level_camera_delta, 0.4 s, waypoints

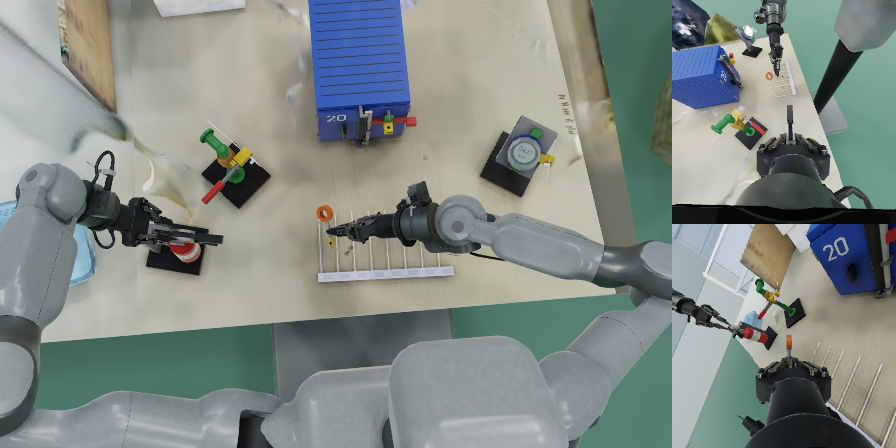R -15 1353 264, -81 59 5, 55 72 43, 9. L -322 1253 239, 50 87 -5, -12 1 -99, 21. Camera 1492, 0 98 20, 100 0 0

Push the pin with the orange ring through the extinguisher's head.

R489495503500497504491 L500500500500500499479
